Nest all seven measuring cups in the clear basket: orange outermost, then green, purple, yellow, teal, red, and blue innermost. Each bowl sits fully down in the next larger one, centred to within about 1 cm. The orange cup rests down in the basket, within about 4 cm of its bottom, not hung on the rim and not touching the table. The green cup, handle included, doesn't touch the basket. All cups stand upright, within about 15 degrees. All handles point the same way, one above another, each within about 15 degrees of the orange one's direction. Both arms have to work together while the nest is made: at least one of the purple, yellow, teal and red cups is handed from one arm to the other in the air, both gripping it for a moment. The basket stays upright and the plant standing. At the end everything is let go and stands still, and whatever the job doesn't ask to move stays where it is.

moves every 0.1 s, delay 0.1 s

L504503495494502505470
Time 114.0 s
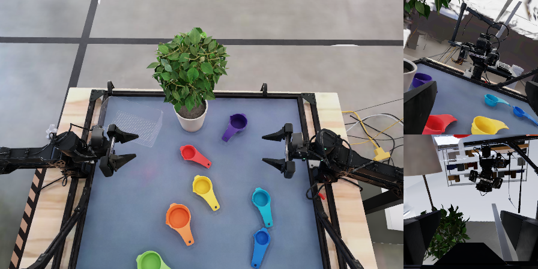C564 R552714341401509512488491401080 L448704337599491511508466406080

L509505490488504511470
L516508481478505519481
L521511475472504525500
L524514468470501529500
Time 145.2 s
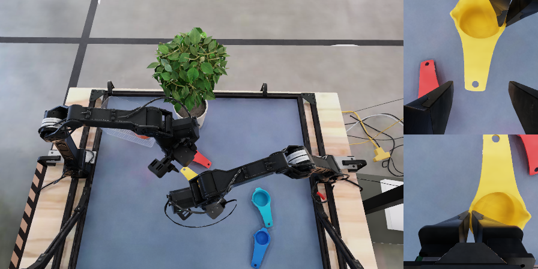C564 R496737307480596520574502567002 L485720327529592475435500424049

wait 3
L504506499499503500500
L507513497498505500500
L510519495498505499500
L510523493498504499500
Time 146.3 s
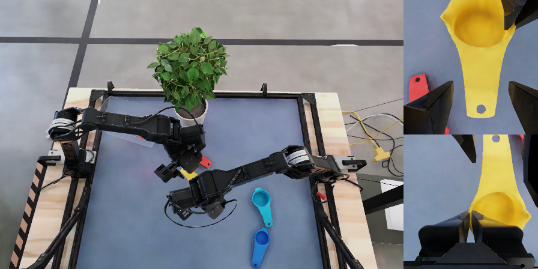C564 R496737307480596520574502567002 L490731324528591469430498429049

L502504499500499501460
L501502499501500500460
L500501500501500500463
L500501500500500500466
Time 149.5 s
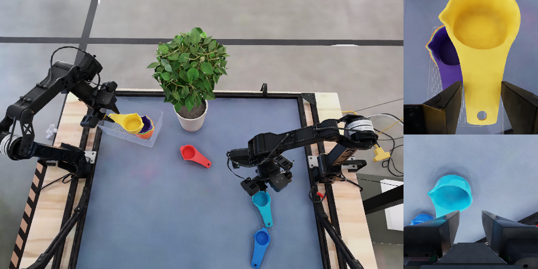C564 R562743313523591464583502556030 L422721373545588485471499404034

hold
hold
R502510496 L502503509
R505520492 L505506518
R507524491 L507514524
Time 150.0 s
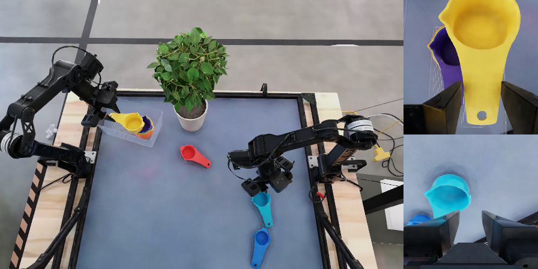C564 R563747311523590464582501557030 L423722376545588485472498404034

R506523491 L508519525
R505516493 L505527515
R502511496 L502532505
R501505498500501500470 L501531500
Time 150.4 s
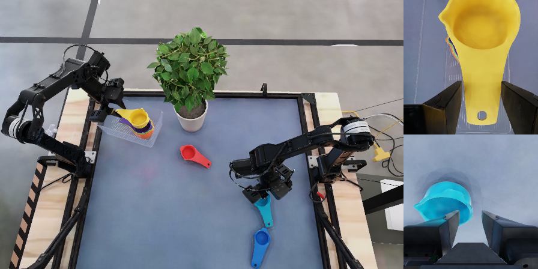C564 R564753309523591464582502557030 L425731382545588485472498404034

R501503499500501499470 L501526500
R500501500500500500482 L501518500
L500514499
L500508500
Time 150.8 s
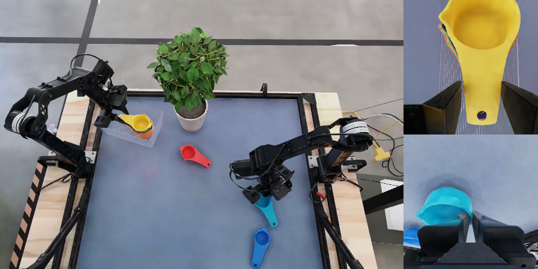C564 R565754308523590464583501556003 L425741382545588485472498404034

L500505500
L500502500500500500514
L500502500500501500509
L500501500500501500508
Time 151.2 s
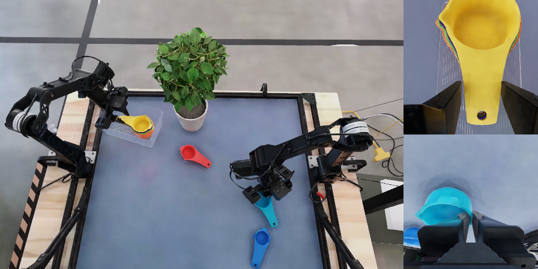C564 R565754308523590464583501556003 L425742382545588485471498404043

hold
hold
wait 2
R499491500501501500498 L500488499500500500506
R499481500 L500475499500500500506
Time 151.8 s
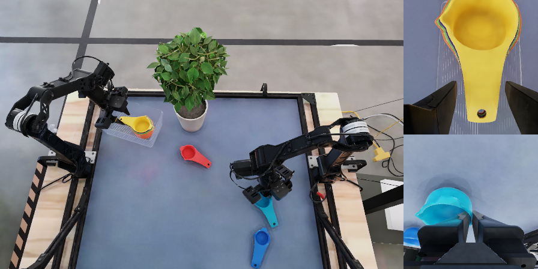C564 R565753309523590464583501556003 L425741383545588486471499404045

R486476504505512500498 L506466495501499499500
R475477508508523500498 L512464490501498499500
R461483513511535501498 L531473476502496498500
R456489515512541502498 L546483462502495497500
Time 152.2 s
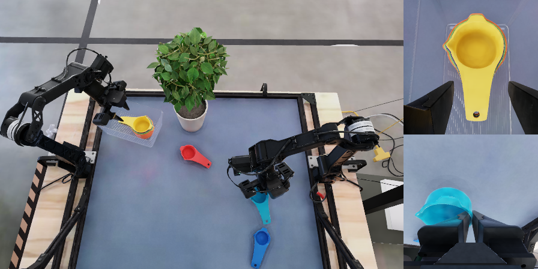C564 R559746311517593468593496537003 L429729379546588487472500404049

R452490516510543503498 L555487454502495495500
R449490517509544504498 L555486453501496493500
R448489518506544505498 L555488451500495491500
R449489518505544507498 L556490451500494491500
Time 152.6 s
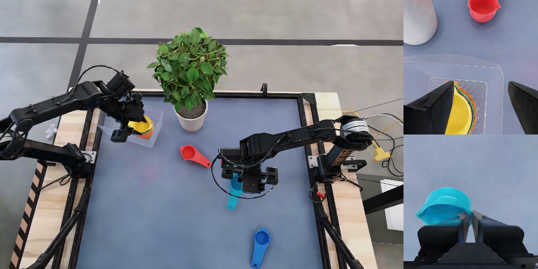C564 R540742317497598478598498478003 L450723361553585492478504403049

R450490517502544508498 L552492454499493491500
R450491518500544508498 L548494458498492491500
R450491518498544509498 L534503474498495494500
R450490518496544511498 L522510488499497497500
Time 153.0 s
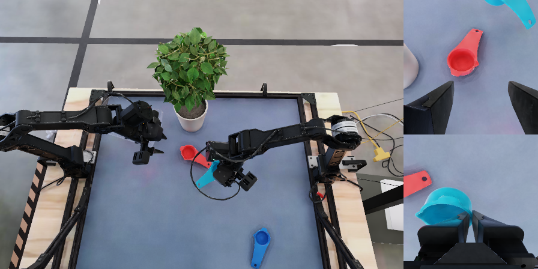C564 R520739325478597490567507426003 L470721344563578496488505401049

R454490516494541511498 L510508497
R456490515493538512498 L503503498
R468492512494527509498
R479495507496517506498
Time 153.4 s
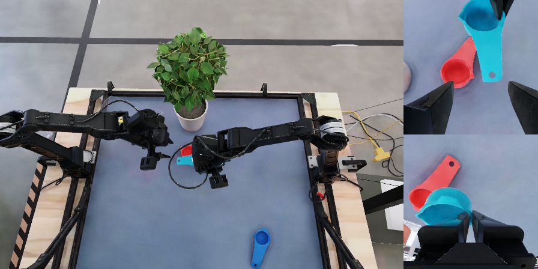C564 R503737331462593501517508402003 L474723342564576497489505401049

R490497504498507503498
R496499501499503501498
hold
hold
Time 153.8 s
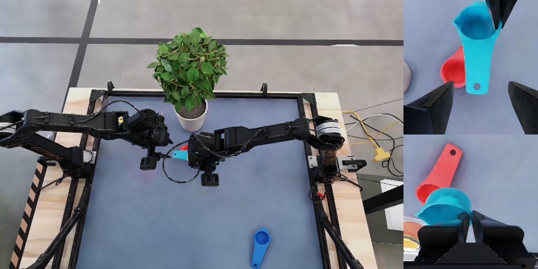C564 R499736332459591503506506400003 L474723342564577497489505401049

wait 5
L508508500499501499500
L516517500497503499500
L519520500497503499500
L518519499
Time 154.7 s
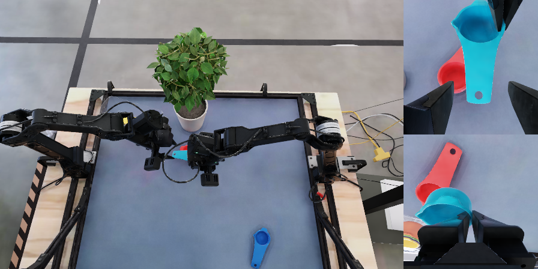C564 R499736332459591503506506400003 L479728342565576493488502401049

L513515498
L508510499
L504504499500500500460
L502502500500500500460
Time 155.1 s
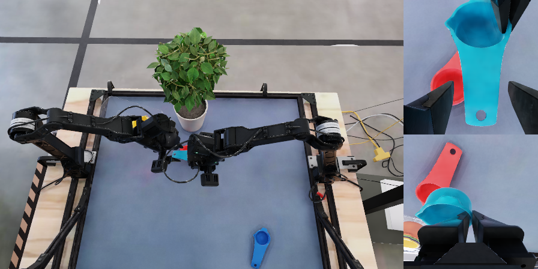C564 R499736332459591503506506400003 L482733341565576492486502401037

L501501500500500500463
L501500500500500500468
L501500500500500500468
L501499500500500500468
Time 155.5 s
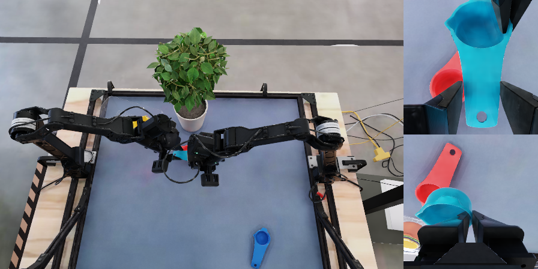C564 R499736332459591503506506400003 L482733341565576493487502401033

hold
hold
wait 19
R505489500500500500528
R511481499500500500528
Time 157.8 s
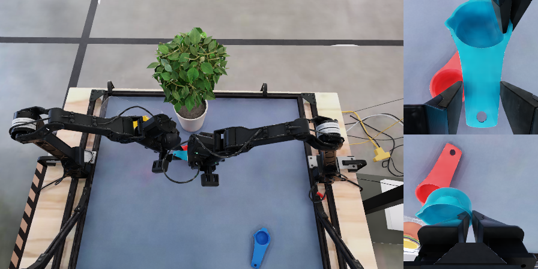C564 R499735332459591503506506400009 L483733341565576493487502401033

R514472493501499501521
R516472487502497500500
R518481465504491499500 L491500505502498501490
R519491446506487498500 L483498510504495502490
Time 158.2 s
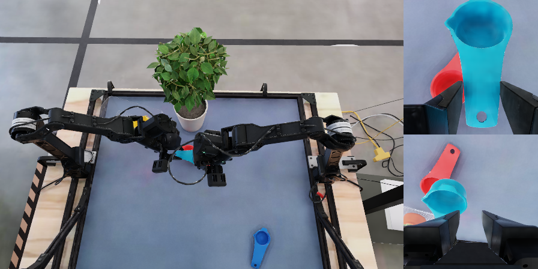C564 R505724326459591504511509401030 L482733342565576493487502401033

R520499434507484498500 L467488519506498503490
R521502432507484499500 L454479525507503504490
R520504438507485499500 L446476529504509503490
R518504444506486500500 L445477529501512502490
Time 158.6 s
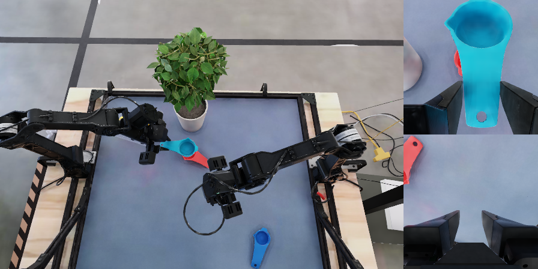C564 R512724303459591504531517407030 L468727350562579499487509401033

R512502462504490500500 L444481530497510500490
R508502475503494500500 L444486528495508499490
R503501490 L445493527495505499490
R501501497 L445496526495503499490
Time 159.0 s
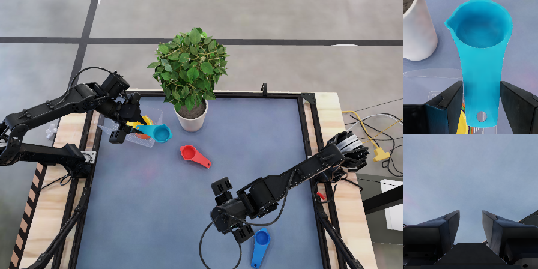C564 R516725289459591503542523412030 L446720363561578488475505403033

L448503523496502500490
L452506521496501501490
L466507515
L479505509499502501490
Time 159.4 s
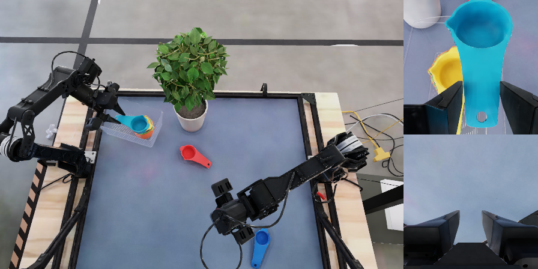C564 R516725288459591504542523412030 L426721372560578482472499404033

L491503504
L497501501
hold
hold
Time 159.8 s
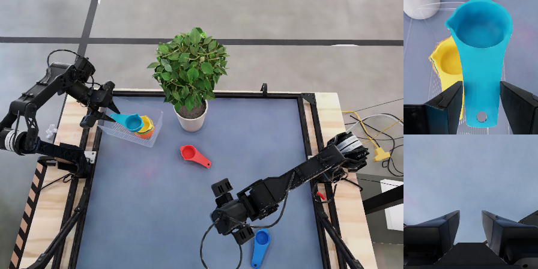C564 R516725288459591504542523412030 L422722374560578481471498404033

hold
L503505510
L507509521501500500490
L507517523
L506524519501499501490
